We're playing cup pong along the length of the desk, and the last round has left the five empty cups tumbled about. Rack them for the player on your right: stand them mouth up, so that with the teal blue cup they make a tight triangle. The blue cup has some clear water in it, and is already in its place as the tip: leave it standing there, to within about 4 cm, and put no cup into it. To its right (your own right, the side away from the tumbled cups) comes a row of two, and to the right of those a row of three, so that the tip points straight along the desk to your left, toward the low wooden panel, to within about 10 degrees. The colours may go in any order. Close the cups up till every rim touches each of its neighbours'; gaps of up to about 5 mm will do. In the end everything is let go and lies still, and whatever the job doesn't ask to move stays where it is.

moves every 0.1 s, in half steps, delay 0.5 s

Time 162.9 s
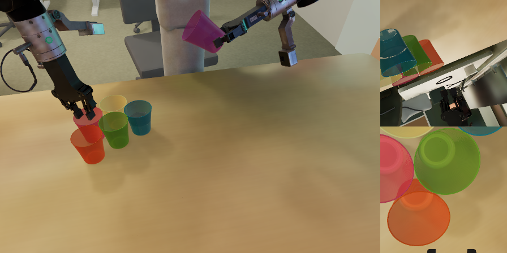C544 R442599362521598493590478463028e390514432 L510574397416534458528462412057e611512476

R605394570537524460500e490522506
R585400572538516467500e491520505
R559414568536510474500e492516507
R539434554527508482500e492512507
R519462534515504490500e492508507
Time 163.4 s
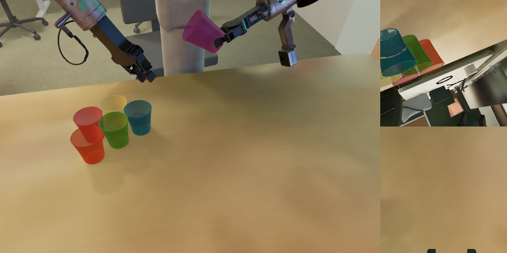C544 R475581370555584498564456437028e388517433 L510574397416534458528462412057e611512476

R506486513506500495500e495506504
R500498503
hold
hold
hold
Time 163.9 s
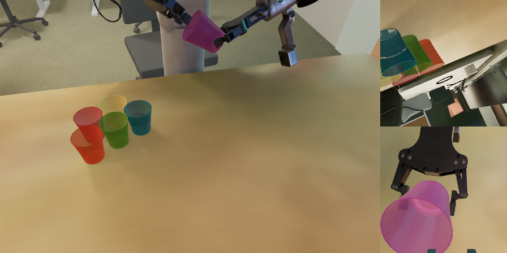C544 R495557388576563512541466416028e387522434 L510574397416534458528462412057e611512476

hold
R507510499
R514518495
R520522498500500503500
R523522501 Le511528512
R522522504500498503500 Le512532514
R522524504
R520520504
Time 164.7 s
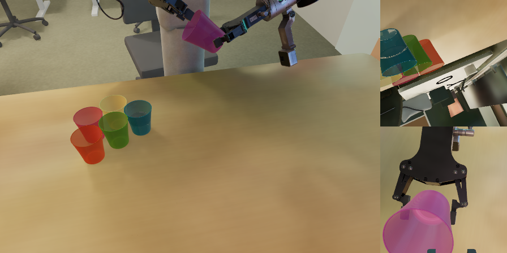C544 R497556388577562513541467415028e387522433 L510574397416534458528462412057e612512476

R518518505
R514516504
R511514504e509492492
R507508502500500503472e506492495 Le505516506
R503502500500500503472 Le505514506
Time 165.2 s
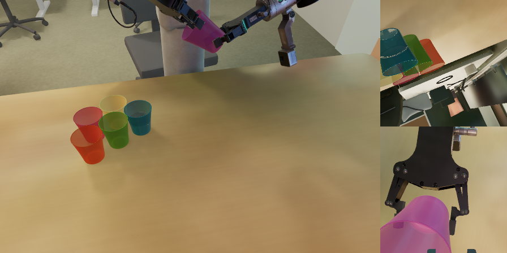C544 R502561389577563513542467415028e390523431 L510574397416534458528462412057e613515477

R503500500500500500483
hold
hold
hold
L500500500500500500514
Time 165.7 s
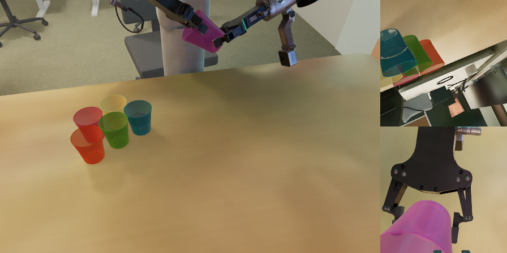C544 R504564389576564513542468415017e391523430 L510574397416535459528462412057e613516478

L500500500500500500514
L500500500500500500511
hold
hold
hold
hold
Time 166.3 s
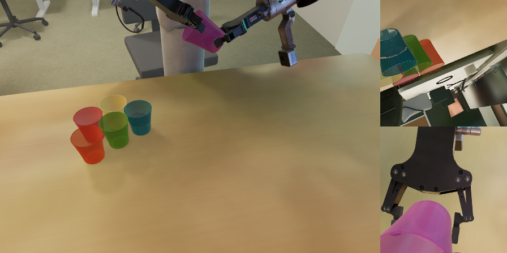C544 R505564389576564513542468415002e391523429 L510574397416534458528462412063e613517478

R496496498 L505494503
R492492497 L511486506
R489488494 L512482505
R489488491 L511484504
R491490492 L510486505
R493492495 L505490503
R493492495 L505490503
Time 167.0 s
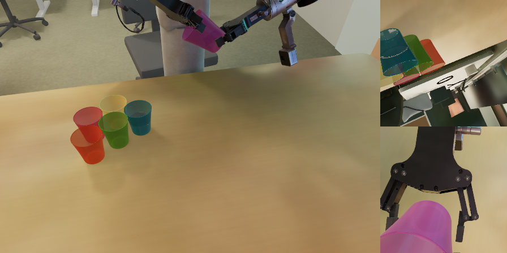C544 R505564389576564513542468415002e391523429 L511574397416534459528463412069e614517479

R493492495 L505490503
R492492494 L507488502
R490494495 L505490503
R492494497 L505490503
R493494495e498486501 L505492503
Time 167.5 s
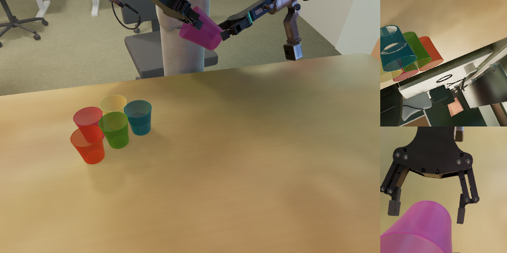C544 R503562388576564514542468415002e391522430 L513571398416534459528462412069e615517483

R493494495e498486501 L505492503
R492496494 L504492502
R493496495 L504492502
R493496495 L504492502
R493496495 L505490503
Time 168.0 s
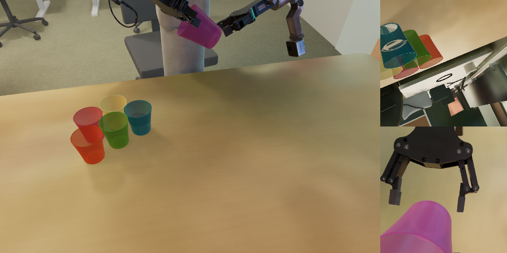C544 R502560388576563514542468415002e391522430 L515569399416534459528462412069e616516485

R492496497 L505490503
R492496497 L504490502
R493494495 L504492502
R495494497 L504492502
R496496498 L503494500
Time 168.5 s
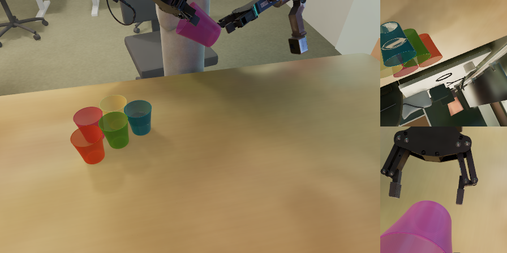C544 R501559387576564513542468415002e390520430 L516567400416535459528462412069e616516487

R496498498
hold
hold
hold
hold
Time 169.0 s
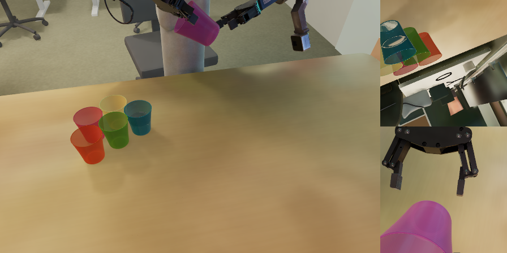C544 R500558387576564513542468415002e390520430 L517566401416535459528462412069e617516489

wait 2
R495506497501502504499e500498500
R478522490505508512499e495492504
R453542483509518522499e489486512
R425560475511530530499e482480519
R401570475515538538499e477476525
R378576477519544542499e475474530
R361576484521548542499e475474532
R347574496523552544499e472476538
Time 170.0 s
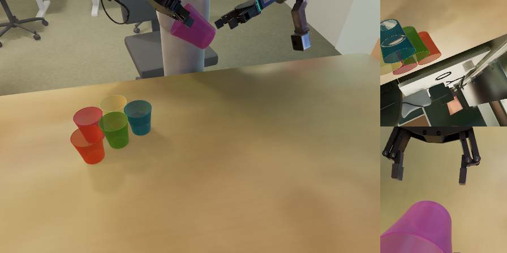C544 R498559386574566513541470414002e390519431 L517565400416534458528462412069e617516489

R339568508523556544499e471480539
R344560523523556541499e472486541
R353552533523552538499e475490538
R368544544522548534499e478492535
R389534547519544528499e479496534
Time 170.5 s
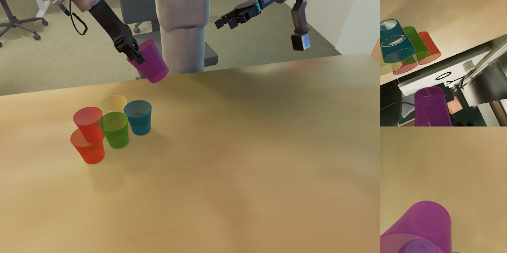C544 R467579380547588502509497400002e384513438 L517565400416534458528462412069e617516489

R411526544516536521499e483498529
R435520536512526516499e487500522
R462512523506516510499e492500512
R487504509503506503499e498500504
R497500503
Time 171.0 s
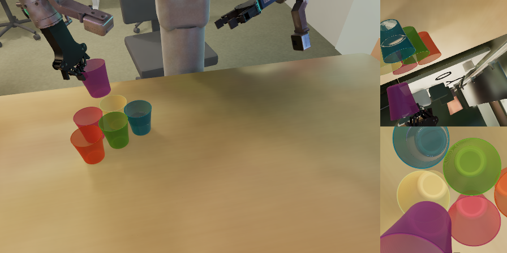C544 R430593388516599507460513409002e378510447 L517565400416534458528462412069e617516489

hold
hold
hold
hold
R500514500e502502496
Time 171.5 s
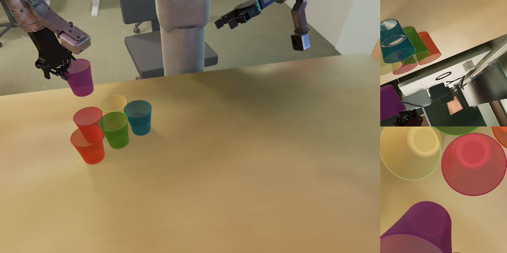C544 R419596394508599512444514418002e375510451 L517565400416534458528462412069e617516489

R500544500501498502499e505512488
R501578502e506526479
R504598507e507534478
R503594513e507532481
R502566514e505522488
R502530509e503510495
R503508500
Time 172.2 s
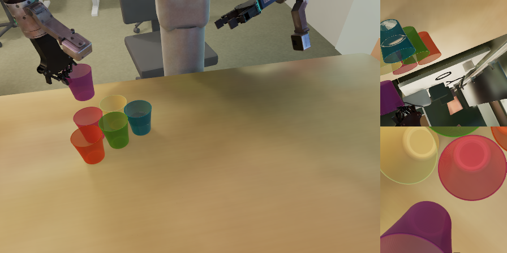C544 R419602394507599512445514418002e375511450 L517565400416534458528462412069e617516489

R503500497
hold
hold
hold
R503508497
